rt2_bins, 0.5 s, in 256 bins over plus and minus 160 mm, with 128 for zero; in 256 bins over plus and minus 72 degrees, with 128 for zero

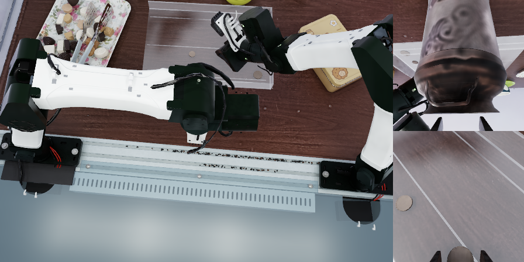R 326 -38 20, 42 56 -72, 80 -60 0, 35. L 133 11 172, 64 -1 -77, 2 100 0, 34. Camera -166 5 817, 30 1 -95, 9 -100 2

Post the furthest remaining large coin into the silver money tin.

0 128 128 128 128 128 128 159 128 128 128 128 128 128 160
